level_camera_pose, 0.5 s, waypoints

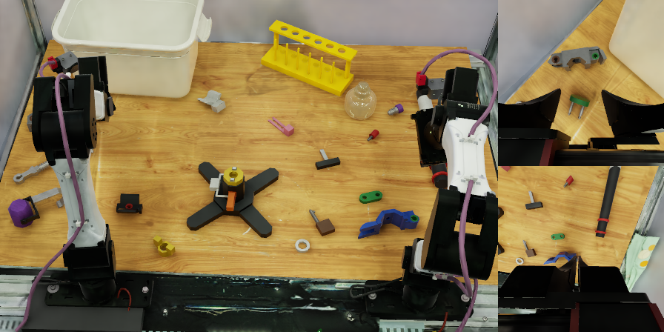R 351 1043 898, -8 82 56, 99 -1 14, 0. L -397 1134 1104, -55 55 62, 76 3 65, 88. Camera 1199, 0 77 64, 100 0 0
R588761475492582556599499514000 L401783526445555562576503565088

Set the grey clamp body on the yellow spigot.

R588761475492582556599500515000 L395783530436550558567500574088
